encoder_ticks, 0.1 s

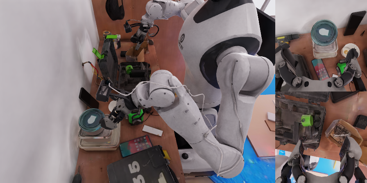R joints -124 -20 136 -142 -12 28 74, 320 -314 208, 47 13 -87, 18 -98 -6, 90. L joints 70 -53 -85 -135 57 22 -82, 455 248 281, 79 -10 -60, -15 -99 -3, 120. Camera 357 592 790, -4 -65 -76, -100 6 0
636,1825,3595,435,1909,2364,2894,90,2842,1450,1083,511,2700,2302,1118,120

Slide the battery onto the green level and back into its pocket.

659,1983,3513,426,1994,2515,2837,80,2842,1450,1083,511,2700,2302,1118,120
